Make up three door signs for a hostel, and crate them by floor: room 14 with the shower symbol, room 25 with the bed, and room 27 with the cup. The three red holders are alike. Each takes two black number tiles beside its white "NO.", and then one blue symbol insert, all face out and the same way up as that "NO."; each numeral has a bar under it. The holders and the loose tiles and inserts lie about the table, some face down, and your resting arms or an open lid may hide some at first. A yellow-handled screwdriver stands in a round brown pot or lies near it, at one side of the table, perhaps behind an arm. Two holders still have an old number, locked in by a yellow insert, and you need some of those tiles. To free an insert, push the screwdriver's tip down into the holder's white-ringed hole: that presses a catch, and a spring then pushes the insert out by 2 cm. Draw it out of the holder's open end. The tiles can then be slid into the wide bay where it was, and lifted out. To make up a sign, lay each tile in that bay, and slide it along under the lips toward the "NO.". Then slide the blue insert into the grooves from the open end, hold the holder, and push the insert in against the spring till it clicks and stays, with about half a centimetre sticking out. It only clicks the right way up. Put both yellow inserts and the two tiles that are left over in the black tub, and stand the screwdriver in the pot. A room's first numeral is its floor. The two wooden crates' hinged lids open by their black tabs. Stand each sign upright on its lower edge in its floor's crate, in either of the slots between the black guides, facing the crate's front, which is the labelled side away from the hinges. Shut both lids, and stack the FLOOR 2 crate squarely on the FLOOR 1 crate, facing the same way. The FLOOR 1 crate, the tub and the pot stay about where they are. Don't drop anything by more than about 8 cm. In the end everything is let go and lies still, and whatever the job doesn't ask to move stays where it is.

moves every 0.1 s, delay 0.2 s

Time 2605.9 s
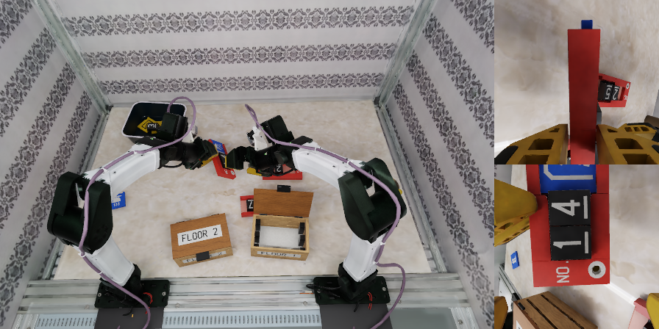C556 R487690370424563513564573525091 L469690383558571539570432520016

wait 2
R493501502500498502500
R485502505499498505500
R481506506498498505500
R479509506497498504500
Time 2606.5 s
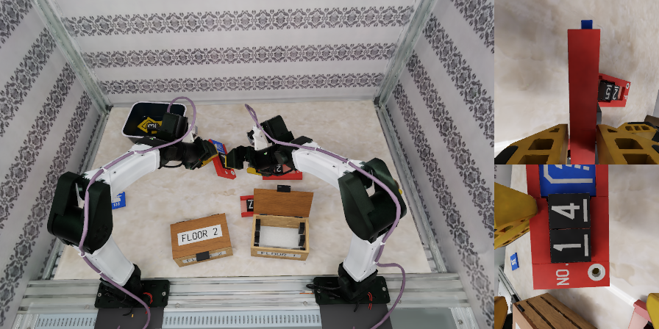C556 R486690371423563514564573525091 L470690383558571539570432520016

R481507505497497504500
R482501506499497504500
R485495507500498505500
R486494506501497505500
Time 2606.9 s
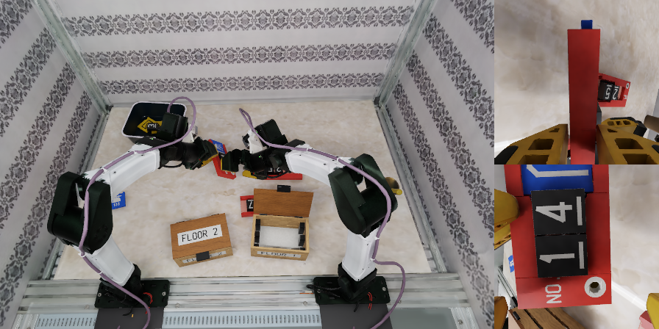C556 R483696371423563511564574522091 L470690383559571539570432520016

R486496505500497504500
R486499504500497503500
R485500503500497503500
R487499503500498503500
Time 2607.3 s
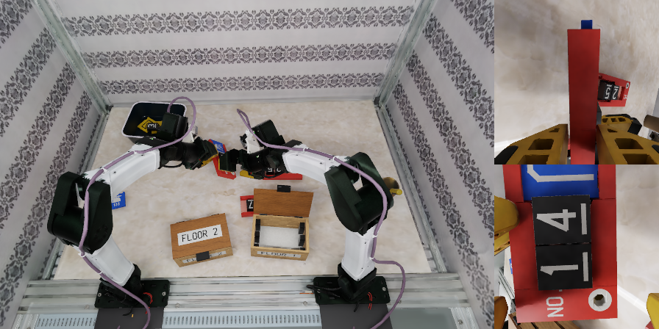C556 R481696371423562511563574523091 L470690383559571539570431520016

R490497504500498503500
R492496505
R494496505
R494496505
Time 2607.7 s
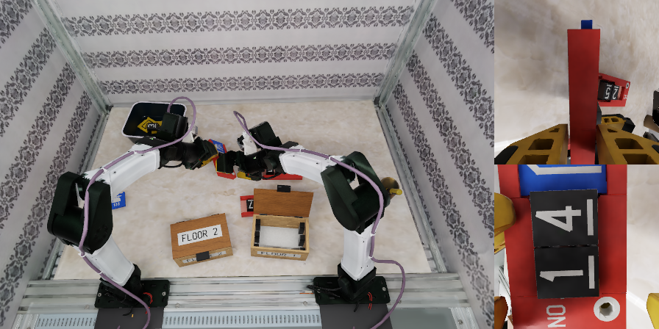C556 R479697371422562510563574523091 L470690383559571539570431520016

R494496505
R495496504
R496496502
R498497500
